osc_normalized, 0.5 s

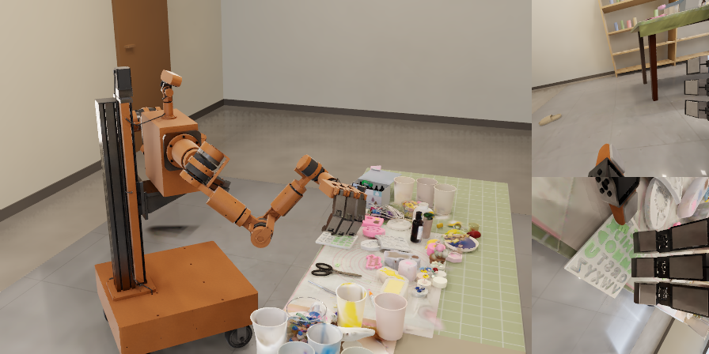R 387 -850 28, -10 -1 -99, 90 42 -10, 28, tips -134 -58 126, -127 -88 124, -105 -117 124, -83 -142 111. L 425 432 -219, 93 -2 -36, 10 -95 31, 121, tips -132 37 143, -216 178 107, -192 209 105, -162 233 94. Base. Camera -611 -2298 860, 40 85 -34, 90 -43 0

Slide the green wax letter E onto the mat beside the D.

[-0.005, -0.002, -0.033, -0.011, -0.016, -0.001, 0.52, 0.000, 0.000, 0.000, 0.000, 0.000, 0.000, 0.000, 0.000, 0.000, 0.000, 0.000, 0.000, 0.000, 0.000, 0.000, 0.000, 0.000, 0.000, -1.00, 0.000, 0.000, 0.000, 0.000, 0.000, 0.000, 0.000, 0.000, 0.000, 0.000, 0.000, 0.000, 0.000, 0.000, 0.000]
